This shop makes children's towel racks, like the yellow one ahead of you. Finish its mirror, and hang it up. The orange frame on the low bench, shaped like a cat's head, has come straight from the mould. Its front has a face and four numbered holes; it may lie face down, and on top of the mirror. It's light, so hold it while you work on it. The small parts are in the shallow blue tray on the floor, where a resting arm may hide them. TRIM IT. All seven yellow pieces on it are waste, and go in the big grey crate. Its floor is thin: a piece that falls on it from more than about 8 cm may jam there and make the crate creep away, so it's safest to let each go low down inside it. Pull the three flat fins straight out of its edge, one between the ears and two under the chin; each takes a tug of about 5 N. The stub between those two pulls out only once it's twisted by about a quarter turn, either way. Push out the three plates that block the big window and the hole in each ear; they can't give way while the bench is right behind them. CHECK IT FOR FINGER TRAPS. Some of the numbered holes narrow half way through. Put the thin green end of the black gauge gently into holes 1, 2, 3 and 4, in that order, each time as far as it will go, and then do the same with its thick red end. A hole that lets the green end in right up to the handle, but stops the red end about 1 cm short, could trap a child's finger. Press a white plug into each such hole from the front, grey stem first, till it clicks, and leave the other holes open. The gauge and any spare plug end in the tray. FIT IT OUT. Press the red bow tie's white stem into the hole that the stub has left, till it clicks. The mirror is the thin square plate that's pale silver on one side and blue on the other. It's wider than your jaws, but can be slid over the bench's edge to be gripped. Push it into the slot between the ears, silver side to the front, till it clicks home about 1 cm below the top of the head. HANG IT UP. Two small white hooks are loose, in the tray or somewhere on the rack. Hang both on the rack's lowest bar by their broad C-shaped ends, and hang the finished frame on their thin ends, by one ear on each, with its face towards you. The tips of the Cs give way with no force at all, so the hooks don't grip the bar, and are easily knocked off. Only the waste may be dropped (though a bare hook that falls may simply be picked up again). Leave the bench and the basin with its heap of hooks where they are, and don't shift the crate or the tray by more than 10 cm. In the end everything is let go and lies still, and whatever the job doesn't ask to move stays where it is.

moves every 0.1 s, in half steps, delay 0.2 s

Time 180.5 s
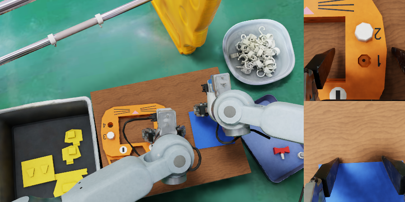C570 R546759337494594535598500518063e632659283 L512756321495588547600500509069e436685242

R495504456498480502500 L502500498500500500487
R497504456500478500500 L502500498500500500487
R496504454500476500500 L502500498500500498487
R498504452498476500500
R500504455498476500500
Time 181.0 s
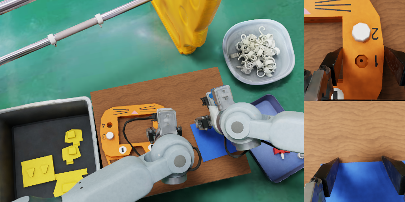C570 R546759329488593534594500535063e636656280 L512756322495588547600500510055e436685242

R502504455498476500500
R506504456498476500500e518470502
R508504457498476500500e518466504
R509502457498476500500
R511502457498478500500
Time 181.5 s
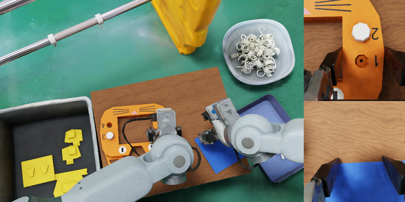C570 R546759319481593530584500553063e641651279 L512756322495588547600500510055e436685242

R513504458498480500500
R514504462498486500500
R516504467498492500500e510476500
R512502474498494500500e507478506
R511502478 Le498494510
